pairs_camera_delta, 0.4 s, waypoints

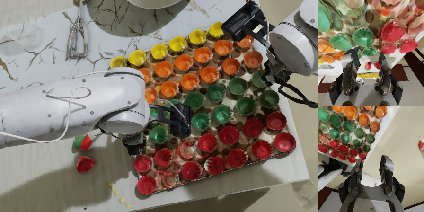R 229 -69 743, 10 11 99, 74 -68 0, 50. L -47 77 898, 6 35 94, 0 94 -35, 52. Camera 874, -27 -30 -92

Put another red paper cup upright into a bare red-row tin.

R: position x=+1 y=+0 z=+0 rotation rx=+0.0 ry=+0.0 rz=+0.1 grip=+2 | L: position x=-19 y=-4 z=-28 rotation rx=+2.7 ry=+4.2 rz=+3.5
